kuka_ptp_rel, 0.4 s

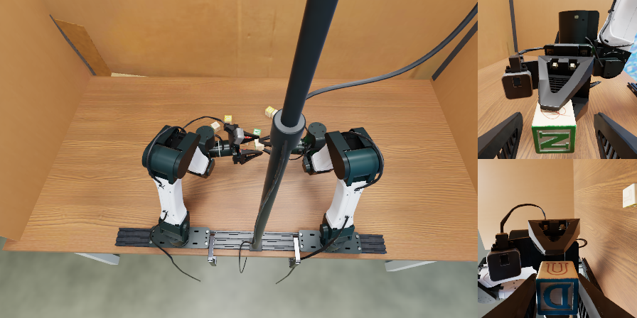R joints 12 108 32 72 -75 90, 297 -22 152, 6 100 -2, -7 -2 -100, 29. L joints -18 108 29 77 64 -1, 290 -6 154, 15 -99 0, -99 -15 5, 61. Camera -196 30 930, 49 3 -87, 3 -100 -1

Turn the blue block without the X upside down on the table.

R: GRIP(0.3)
L: PTP_REL {A1 -0.05, A2 0.11, A3 -0.05, A4 0.07, A5 -0.07, A6 -0.01}
L: GRIP(59.8)
